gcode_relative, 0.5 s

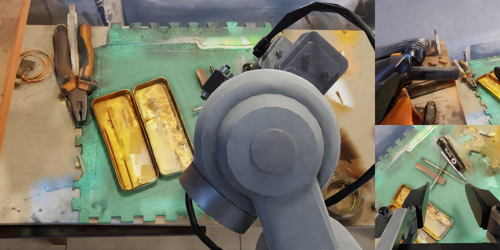R 555 -101 123, 45 -9 -89, -58 -78 -21, 44. L 419 224 221, 96 -11 -27, -12 -99 -2, 100. Camera 297 1 705, 36 -6 -93, -2 -100 6

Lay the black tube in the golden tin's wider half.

T1 G91 G1 X16.5 Y-5.3 Z-6.3 A-0.6 B2.1 C5.8 S44.0
